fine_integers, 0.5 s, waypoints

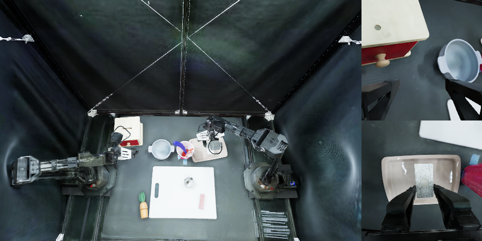R 190 -168 75, -31 -6 -95, -20 98 0, 35. L 138 269 111, 48 -46 -75, -20 -89 41, 62. Camera -211 20 1212, 44 -1 -90, 1 -100 2
19003,-16822,7491,2816,-28089,465,3511,13780,26945,11120,25679,-1153,7335,6160

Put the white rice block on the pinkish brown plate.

20413,-16842,5985,2843,-28069,490,0,13782,26933,11117,25679,-1169,7339,6160
